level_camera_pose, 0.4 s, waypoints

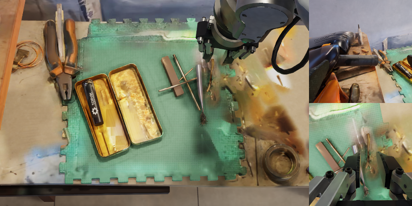R 143 655 335, 2 99 10, 99 0 -17, 25. L -225 485 117, 9 27 96, 99 2 -10, 100. Camera 705, 6 93 36, 100 -6 0
R536664334502599510599500483025 L444621279509527596599502490100

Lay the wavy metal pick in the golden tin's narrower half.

R536666333502599510598500482014
